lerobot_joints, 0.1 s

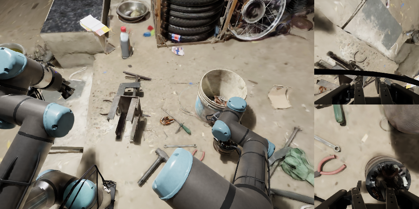R joints 51 -109 142 -119 -99 112, 269 -381 94, -15 -9 -98, 50 -87 0, 46. L joints 73 -126 111 -103 -82 38, 377 342 437, 49 -1 -87, 70 60 39, 30. Camera -88 -15 989, 56 -1 -83, -1 -100 1
{"right_j1.pos": 51.2, "right_j2.pos": -109.2, "right_j3.pos": 142.0, "right_j4.pos": -119.1, "right_j5.pos": -99.2, "right_j6.pos": 111.6, "right_grip.pos": 52, "left_j1.pos": 72.9, "left_j2.pos": -126.2, "left_j3.pos": 111.1, "left_j4.pos": -103.5, "left_j5.pos": -82.2, "left_j6.pos": 37.9, "left_grip.pos": 34}

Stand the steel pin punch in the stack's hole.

{"right_j1.pos": 51.6, "right_j2.pos": -110.1, "right_j3.pos": 140.7, "right_j4.pos": -116.9, "right_j5.pos": -99.2, "right_j6.pos": 111.8, "right_grip.pos": 53, "left_j1.pos": 72.9, "left_j2.pos": -126.2, "left_j3.pos": 111.1, "left_j4.pos": -103.5, "left_j5.pos": -82.2, "left_j6.pos": 37.9, "left_grip.pos": 34}
